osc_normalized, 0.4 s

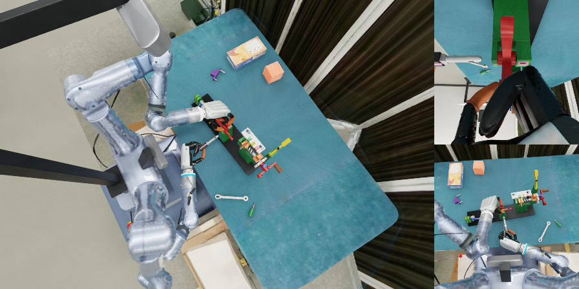R 247 -9 122, 63 8 -77, -12 99 0, 17, tips -34 96 110, -58 112 138, -43 77 79, -57 76 66, -73 78 56. L 373 9 166, 10 -76 -65, 99 13 0, 20, tips 12 96 117, 35 120 140, 30 83 80, 44 81 69, 59 84 56. Camera 197 -224 1051, 12 20 -97, 87 -50 0

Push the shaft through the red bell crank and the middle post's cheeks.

[0.052, 0.026, -0.011, 0.000, 0.000, 0.000, 1.00, 0.000, 0.000, 0.000, 0.000, 0.000, 0.000, 0.000, 0.000, 0.000, 0.000, 0.000, 0.000, 0.000, 0.000, 0.000, 0.000, 0.000, 0.000, 0.000, 0.000, 0.000, 1.00, 0.000, 0.000, 0.000, 0.000, 0.000, 0.000, 0.000, 0.000, 0.000, 0.000, 0.000, 0.000, 0.000, 0.000, 0.000]
